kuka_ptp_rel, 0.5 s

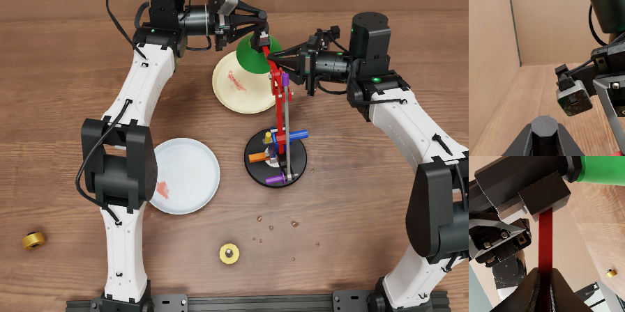R joints 8 110 77 5 -62 88, 462 -36 240, 29 93 -22, -43 -8 -90, 9. L joints -11 136 117 0 75 22, 533 -11 273, 6 -100 -7, -100 -6 -7, 16. Camera 36 40 917, 32 1 -95, -2 -100 -1

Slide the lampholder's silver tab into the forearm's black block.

R: PTP_REL {A1 -0.01, A2 -0.58, A3 0.18, A4 1.68, A5 -0.51, A6 -0.53}
R: GRIP(0.0)
L: PTP_REL {A1 0.09, A2 1.57, A3 -1.32, A4 -0.60, A5 -0.73, A6 1.34}
L: GRIP(0.0)
